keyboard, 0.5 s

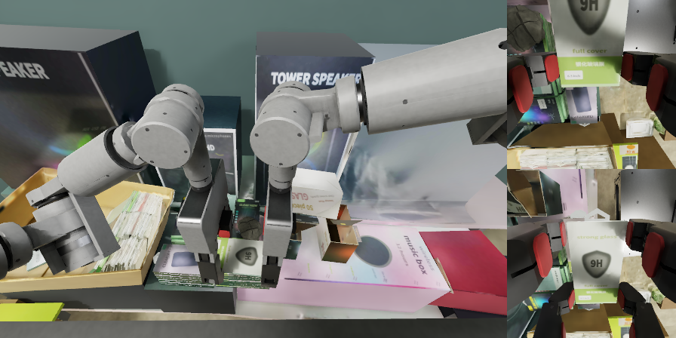R 56 586 285, 0 100 0, -12 0 -99, 106. L -79 596 297, 5 100 0, -16 1 -99, 86. Base. Camera 803, 1 67 74, 100 -2 0

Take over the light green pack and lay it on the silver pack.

R> d2 r11 s1 L> x14
